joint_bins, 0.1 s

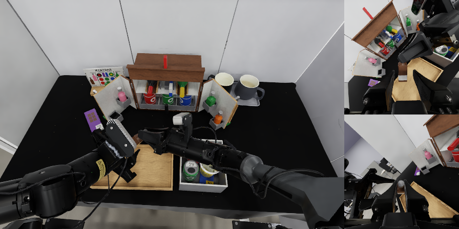R joints 36 91 -38 -46 -50 72, 260 31 199, 35 94 -8, 67 -31 -67, 15. L joints -71 68 -49 48 48 -39, 224 71 197, 67 -31 -67, -67 -65 -37, 45. Camera 21 -49 638, 57 1 -82, 2 -100 0

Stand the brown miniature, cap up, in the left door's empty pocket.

129 130 122 132 134 122 27 136 121 125 115 130 135 118
